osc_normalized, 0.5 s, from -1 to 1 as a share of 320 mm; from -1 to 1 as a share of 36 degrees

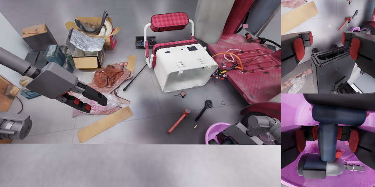R 364 -674 22, -1 0 -100, -84 -55 1, 3. L 462 242 482, 0 -55 -84, 0 -84 55, 106. Base. Camera 139 0 1066, 57 0 -82, 0 -100 0

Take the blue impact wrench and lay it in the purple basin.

[0.012, 0.003, 0.018, 0.002, -0.008, 0.002, -0.76, 0.000, 0.000, 0.000, 0.000, 0.000, 0.000, -1.00, 0.000, 0.000, 0.000]
